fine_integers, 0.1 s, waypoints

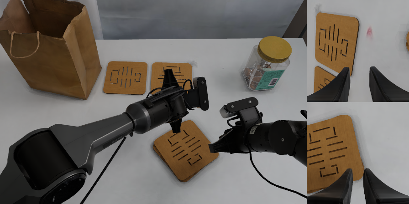R 288 -173 107, 39 28 -88, 35 -93 -14, 13. L 414 -45 93, 58 -9 -81, -81 -14 -57, 23. Camera 5 0 721, 54 2 -84, 2 -100 -1
28802,-17266,10734,-28118,-4658,-6454,1274,41396,-4503,9260,-20152,18069,-7391,2300

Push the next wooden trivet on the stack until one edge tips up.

27216,-16612,11413,-27314,-878,-7635,2784,38361,-4213,8532,-22892,17684,-7140,0
